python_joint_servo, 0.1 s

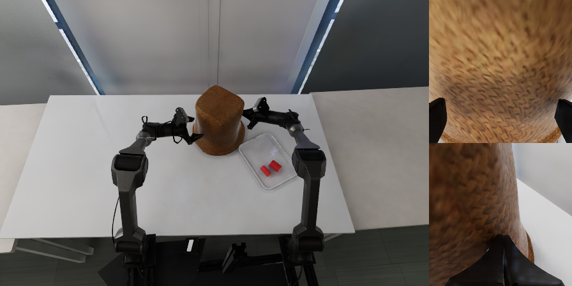R joints 2 140 -106 84 58 -110, 573 -119 129, 43 83 -35, 88 -48 -5, 0. L joints -5 126 -83 -86 52 115, 493 94 124, 39 -80 -46, -90 -44 0, 96. Camera -141 32 1073, 50 -2 -86, -1 -100 1
right.servo_j([0.033, 2.445, -1.845, 1.469, 1.009, -1.912])
right.gripper.move(0.000)
left.servo_j([-0.089, 2.206, -1.442, -1.498, 0.910, 2.012])
left.gripper.move(0.096)

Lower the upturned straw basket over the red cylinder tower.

right.servo_j([0.069, 2.438, -1.847, 1.464, 1.057, -1.904])
left.servo_j([-0.122, 2.193, -1.466, -1.507, 0.953, 2.001])
